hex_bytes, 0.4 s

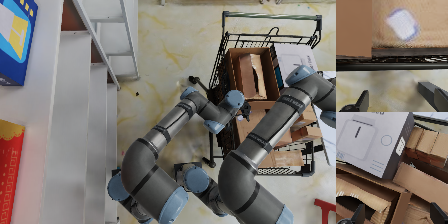R 649 779 315, 10 95 29, 38 23 -89, 88. L 363 1054 253, 17 98 -4, 9 -6 -99, 88. Camera 1863, 5 96 26, 100 -5 0

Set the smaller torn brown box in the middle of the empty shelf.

A12D588AA815793A40000800800800800800800000
